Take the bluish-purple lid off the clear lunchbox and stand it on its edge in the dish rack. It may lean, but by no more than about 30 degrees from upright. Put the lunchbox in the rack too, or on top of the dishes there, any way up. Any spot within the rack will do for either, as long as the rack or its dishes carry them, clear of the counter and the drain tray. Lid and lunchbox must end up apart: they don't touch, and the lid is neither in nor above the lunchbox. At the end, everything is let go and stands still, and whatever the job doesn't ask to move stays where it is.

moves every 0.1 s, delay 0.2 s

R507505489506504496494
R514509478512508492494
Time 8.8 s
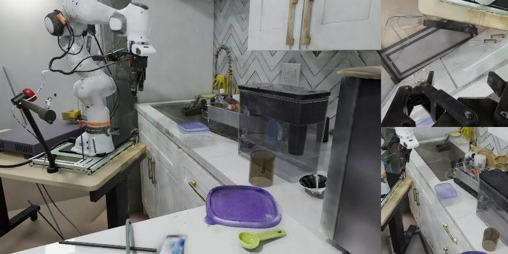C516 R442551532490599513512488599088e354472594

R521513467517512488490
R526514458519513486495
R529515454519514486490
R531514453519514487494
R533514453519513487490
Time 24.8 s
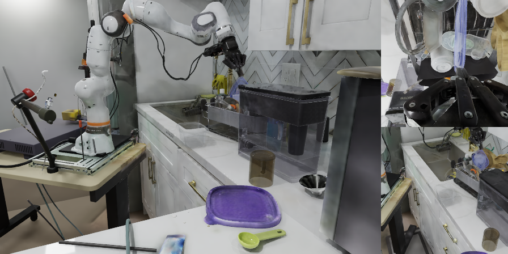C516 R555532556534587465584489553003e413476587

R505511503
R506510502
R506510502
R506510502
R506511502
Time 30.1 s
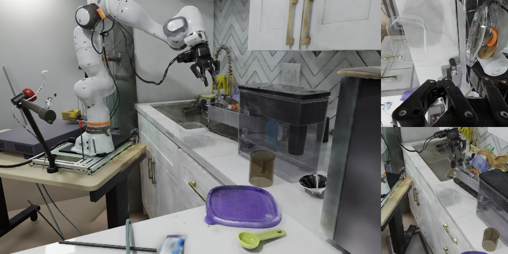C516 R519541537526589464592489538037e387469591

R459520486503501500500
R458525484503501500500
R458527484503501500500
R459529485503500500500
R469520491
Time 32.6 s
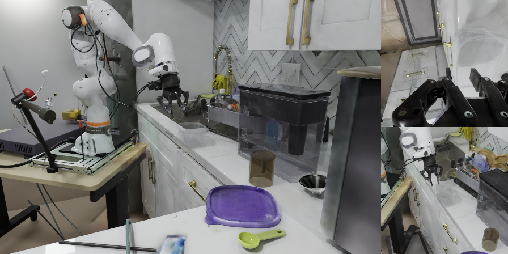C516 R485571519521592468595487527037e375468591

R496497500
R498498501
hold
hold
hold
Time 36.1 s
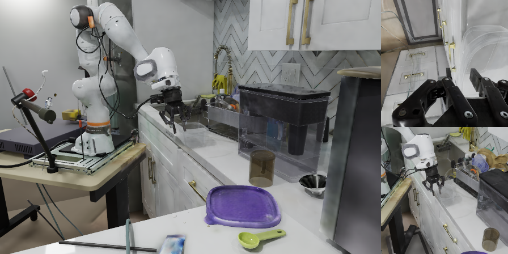C516 R488585512521592467595488528037e387469585

hold
hold
R499500501500500500463
R499500501500500500463
R499500501500500500466
R499500501500500500477
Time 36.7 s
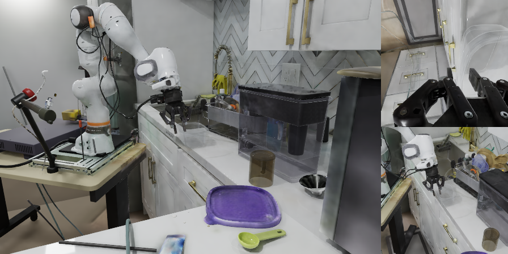C516 R488585512521592467595488528029e388469585

R499500501500500500486
R499500501500500500486
R499500501501500500486
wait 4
R500486501501499500490
R501471501500497500490
R506451501500490500490
R510435502500484500490
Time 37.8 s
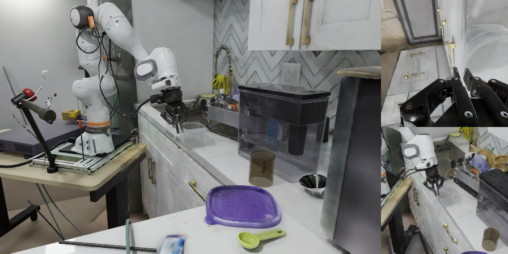C516 R488584512521592468595488528014e387469585

R514424503500479501490
R516421503500476501490
R517422504500474501490
R518424504500473501490
R525433504500473501490
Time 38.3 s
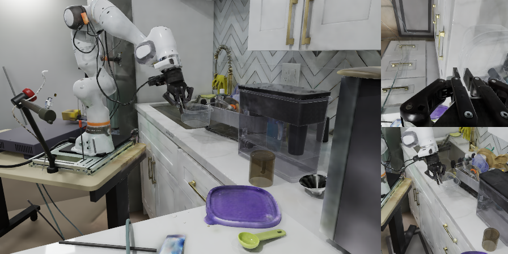C516 R493562512528592472588487546014e379468588

R531441504500473501490
R541458504500475502490
R548473504500477502490
R548486502500481503490
R552496500500483503490
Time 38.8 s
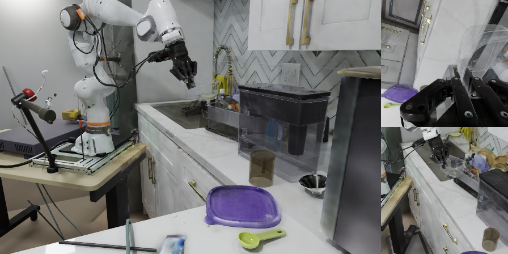C516 R501538514536591482569486571014e376468587

R554501499499484503490
R557501500499484502490
R558501500499484502490
R559500500499484502490
R559500500499484502490
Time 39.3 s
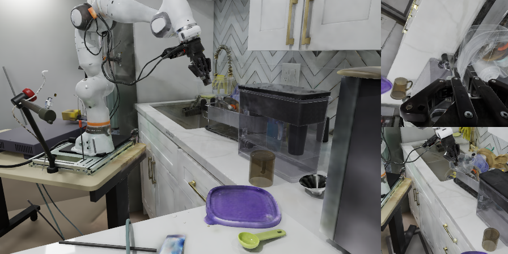C516 R517537516539592490554487583014e389469584

R545500498499488502490
R545500499499488501490
R547500500500487501490
R550499502500485501490
R541500500500488501490
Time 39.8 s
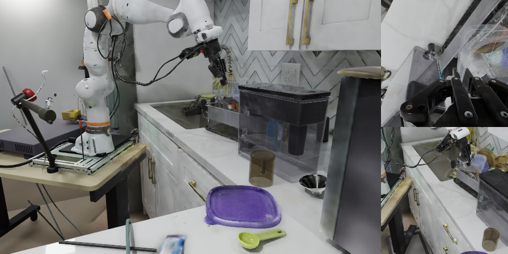C516 R534537517539592495540487591014e405473581

R539506498499490501490
R534510498499491501490
R528510498500493501490
R521513498500495501490
R514515498501496501490
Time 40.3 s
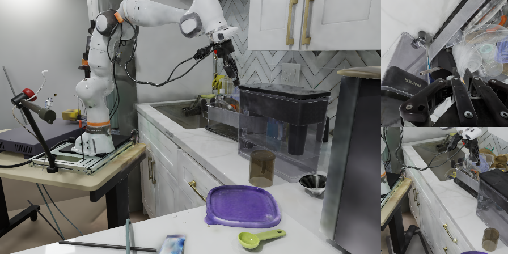C516 R546538518539592500529488595014e416478579

R510515499
R507511499
R507509499
R507508499
R508509500
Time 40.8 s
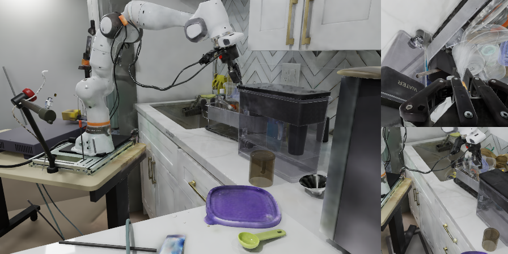C516 R549543518538593501527488596014e420481578

R508511500
R508512499
R508510499
R507508499
R506505499
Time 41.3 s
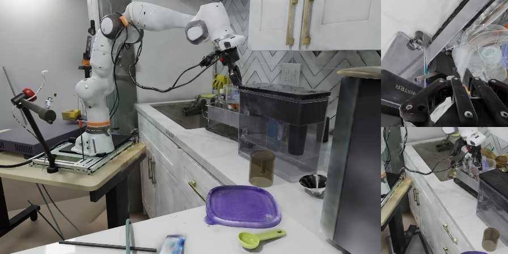C516 R549545518537593501526488596014e421481578

R506504500
R506504500
R506504500
R505504500
R504504500
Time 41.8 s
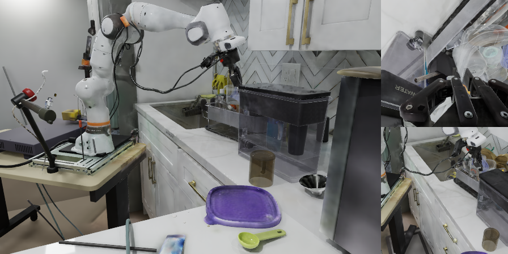C516 R550546518537593501526488596014e422482578

R503503501
R502502501
hold
hold
hold
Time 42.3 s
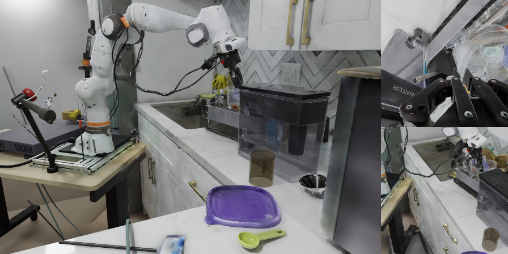C516 R551547517539592502525488596014e422482577

R500500501500500500526
R500500501500500500526
R500500501500500500525
R499499499500501500515
R498498498499501500506
R498497497
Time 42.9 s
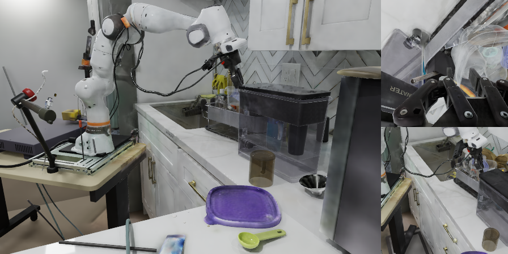C516 R551547518538592502525487596037e422482577

R498497497
R498498498
R498498498
R498498498
R498498499
R498499500
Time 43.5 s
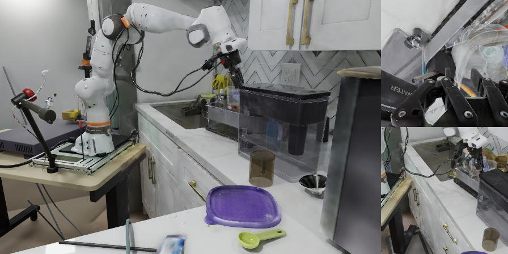C516 R551547518539592502525488596040e422482577

R493486501
R488474501
R482464500
R476458500
R468460495501500502524
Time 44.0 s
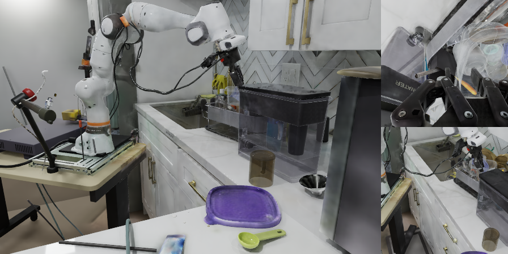C516 R550543517540592500525489596040e421481577

R461464490502500502524
R456468485502500502540
R452471481501499502535
R463482488501498502525
R475493496501497502516
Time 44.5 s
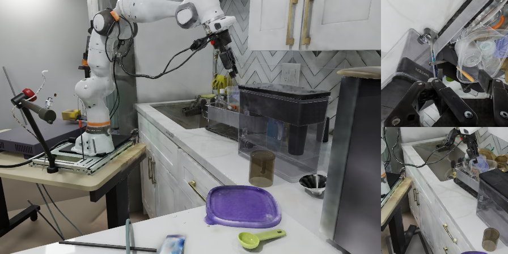C516 R540528513540592500527488595067e413477578

R487502503501497502506
R493508506500497502500
R495509506500497502500
R496507506500497502500
R497504505
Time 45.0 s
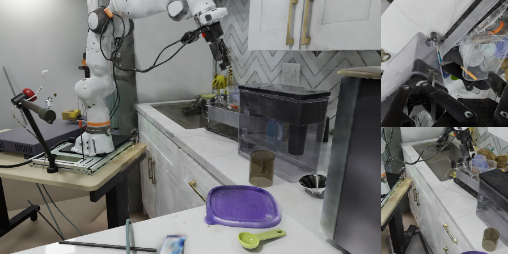C516 R533523509540592500528488595088e409475578

R497501504
R498499503
R498499501
R498499500
hold
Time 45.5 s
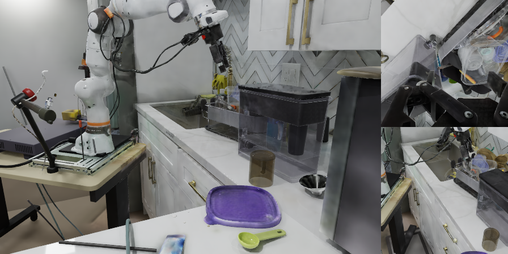C516 R532525511538592501525488596088e408475578

hold
hold
hold
hold
hold
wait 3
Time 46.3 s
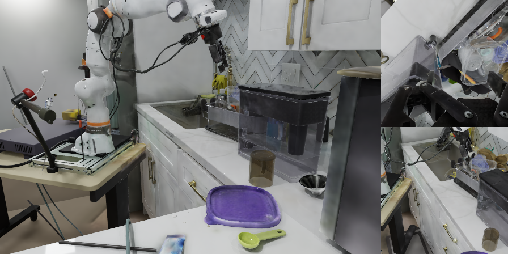C516 R532525511538592501526488596088e408475578

hold
hold
hold
hold
hold
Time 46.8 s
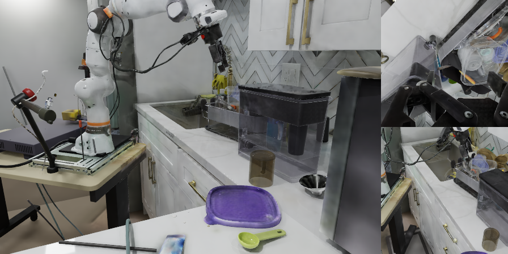C516 R532525511538592501525488596088e408475578

done
